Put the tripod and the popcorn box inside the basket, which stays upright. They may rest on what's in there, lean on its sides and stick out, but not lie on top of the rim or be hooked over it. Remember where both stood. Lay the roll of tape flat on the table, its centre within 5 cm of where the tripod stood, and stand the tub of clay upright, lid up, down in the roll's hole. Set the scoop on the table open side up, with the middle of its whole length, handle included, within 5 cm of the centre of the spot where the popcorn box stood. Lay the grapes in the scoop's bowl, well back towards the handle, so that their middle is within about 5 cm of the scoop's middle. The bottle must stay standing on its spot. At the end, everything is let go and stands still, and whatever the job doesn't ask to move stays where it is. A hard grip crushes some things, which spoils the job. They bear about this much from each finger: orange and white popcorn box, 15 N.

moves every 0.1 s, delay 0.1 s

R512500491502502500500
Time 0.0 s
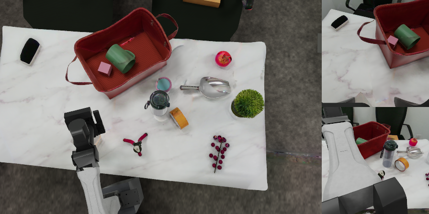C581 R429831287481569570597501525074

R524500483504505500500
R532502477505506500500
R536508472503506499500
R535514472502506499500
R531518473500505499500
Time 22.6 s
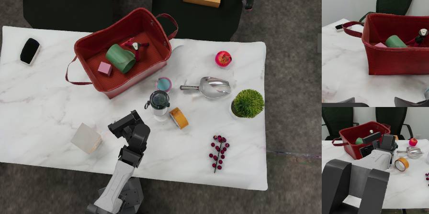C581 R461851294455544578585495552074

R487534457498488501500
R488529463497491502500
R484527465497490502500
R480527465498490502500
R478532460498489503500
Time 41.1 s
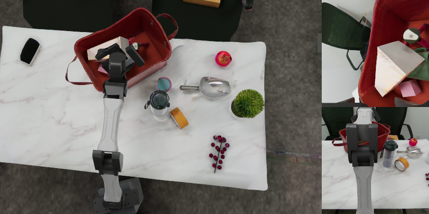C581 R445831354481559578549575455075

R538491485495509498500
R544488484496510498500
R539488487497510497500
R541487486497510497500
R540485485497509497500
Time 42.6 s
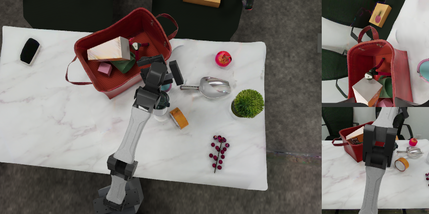C581 R488822342508567574533568435075

R540516487493509498500
R541525487492509499500
R546530486490510499500
R540529488491509499500
R540532489491510499500
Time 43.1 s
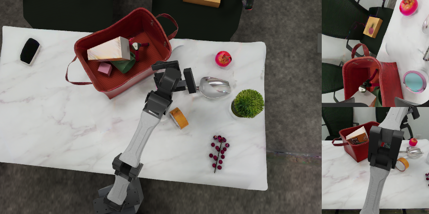C581 R503821337517568571527566430075

R538535488491510500500
R541539488490511500500
R536539490491509501500
R536545491490510501500
R534547491491510501500
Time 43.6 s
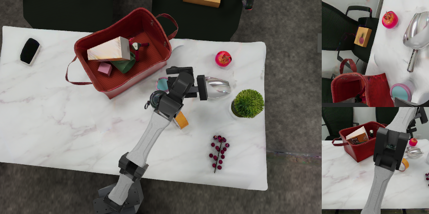C581 R516827333526572565519562424075

R535551491491511502500
R531547493492510502500
R532549495493510501500
R532553497493511501500
R532558497493511501500
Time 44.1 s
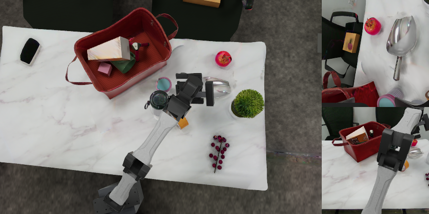C581 R525838329530577556511556418075

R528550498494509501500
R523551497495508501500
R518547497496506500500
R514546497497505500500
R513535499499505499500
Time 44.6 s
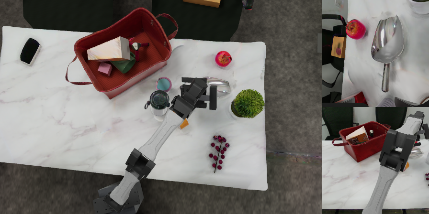C581 R530853327531582548504550413075

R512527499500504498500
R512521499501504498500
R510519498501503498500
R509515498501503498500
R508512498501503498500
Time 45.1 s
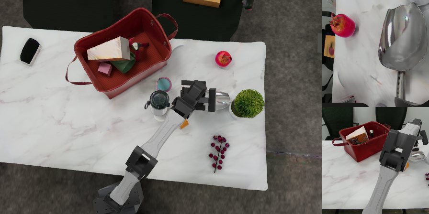C581 R530862326530583546502548412075

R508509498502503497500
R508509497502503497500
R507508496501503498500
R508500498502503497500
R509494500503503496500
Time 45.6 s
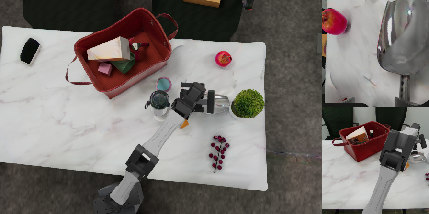C581 R529868325529585545502546411075

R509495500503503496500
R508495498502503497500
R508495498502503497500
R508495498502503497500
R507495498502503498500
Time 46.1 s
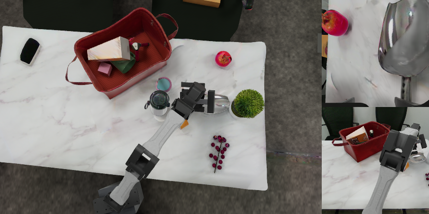C581 R530868326530584545502547412075

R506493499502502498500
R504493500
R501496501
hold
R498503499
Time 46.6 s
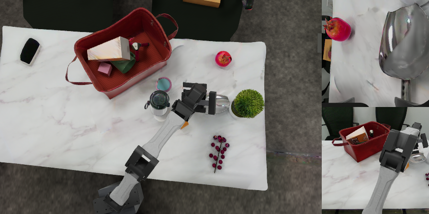C581 R532866325534582546501549413075

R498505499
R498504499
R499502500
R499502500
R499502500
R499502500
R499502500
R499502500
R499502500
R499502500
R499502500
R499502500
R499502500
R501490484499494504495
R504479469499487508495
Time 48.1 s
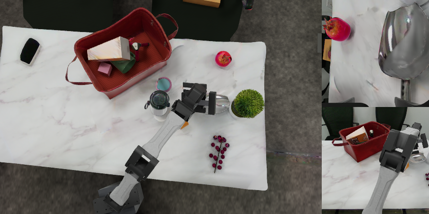C581 R532866325534582546501549413073

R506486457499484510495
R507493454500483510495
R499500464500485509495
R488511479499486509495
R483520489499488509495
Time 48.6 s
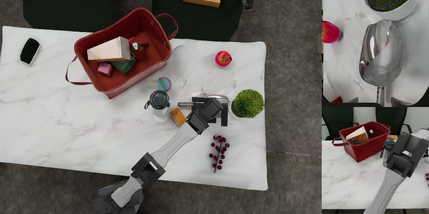C581 R540865310521585548505548412061

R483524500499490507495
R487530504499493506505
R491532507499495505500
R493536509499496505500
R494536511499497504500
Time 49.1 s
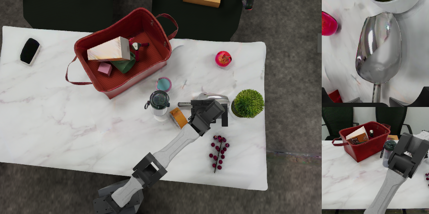C581 R537868310514586550509549413055

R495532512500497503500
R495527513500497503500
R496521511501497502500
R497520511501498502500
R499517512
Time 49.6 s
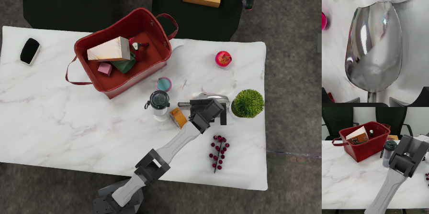C581 R536875311511587548508547412055

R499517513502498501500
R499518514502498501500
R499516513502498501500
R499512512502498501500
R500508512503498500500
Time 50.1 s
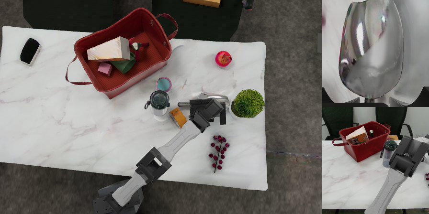C581 R536879312510588547509546412055

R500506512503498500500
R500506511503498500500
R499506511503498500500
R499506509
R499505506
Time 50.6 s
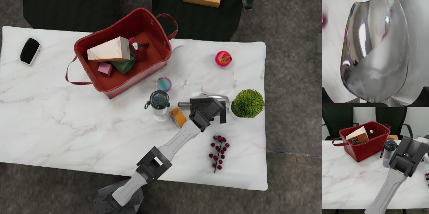C581 R536880313510587549510548413055

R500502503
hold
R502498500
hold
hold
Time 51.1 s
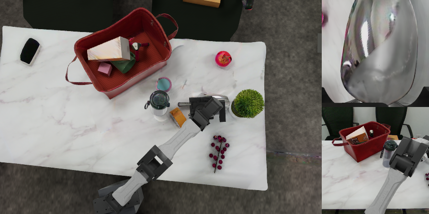C581 R536881315510586550510549414055

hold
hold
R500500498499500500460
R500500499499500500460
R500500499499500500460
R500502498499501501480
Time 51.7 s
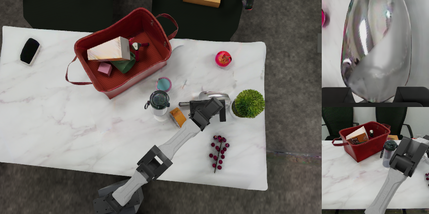C581 R536880315510586551511550414018

R500502497498501501486
R499503497498501501486
R499502498498500501486
R499502497
R499502497
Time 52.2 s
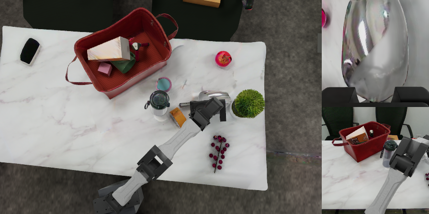C581 R536880315510586551511550414015

R498503497
R498502497
R498502497
R499502497
R498502497
R498502497
R498502498
R498502498
R498502498
R498502498
R498502498
R498502498
R498502498
R498502498
R498502498
R498502498
R498502498
R498502498
R499502498
R499502498
R498502499
R498502499
R498502499
R494491501
R489480504499500502490
R484463511499498497490
R481446520500495492490
R488436524504489485490
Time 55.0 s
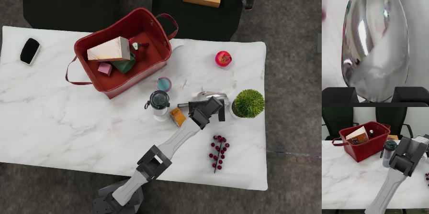C581 R533879314507589546510545411015

R500426527510484479490
R512433523513487480490
R517434510514483481490
R518433498514479481490
R514430486514478483490
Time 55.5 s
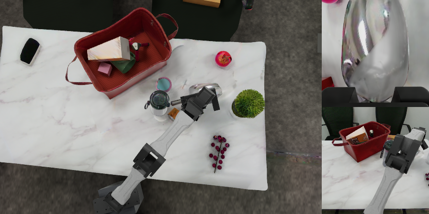C581 R526872317505590543528540413015

R514431493515484485490
R509431489516485487490
R502437485515484489490
R499449489513486492490
R496450487512488493490
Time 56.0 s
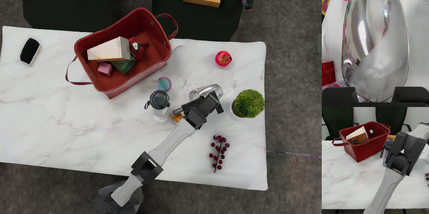C581 R527861307502589546545541420015

R493448486512489493490
R487445480512490493490
R492446488513492492490
R491445489514492491490
R489448490514492492490
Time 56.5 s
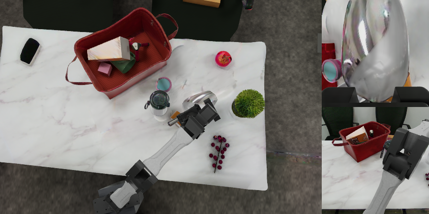C581 R520854296495589545551541424015

R482450484513492493490
R488455490513494493490
R487454491513494493490
R484455491513494492490
R478456487512493493490
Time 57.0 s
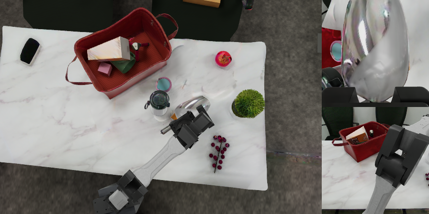C581 R512846287491588546554543428015

R484459492512494493490
R482459494513494493490
R479462494513494493490
R472463489512494494490
R479465495513495493490
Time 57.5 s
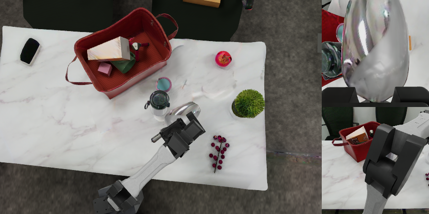C581 R501840278488588546556544430015

R478466497513494492490
R473469498513493493490
R466471496512492494490
R475472500512494494490
R474475502513494494490
